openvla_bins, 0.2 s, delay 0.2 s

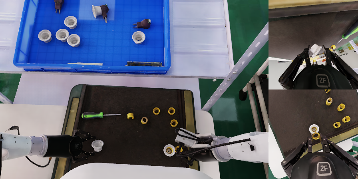R 176 234 915, -37 25 90, 40 -82 40, 23. L -153 232 967, 66 19 73, 6 -98 20, 47. Camera 1033, 0 -43 -90

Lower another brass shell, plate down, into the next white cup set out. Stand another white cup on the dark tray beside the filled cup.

128 128 128 128 128 128 29 128 128 128 128 128 128 178
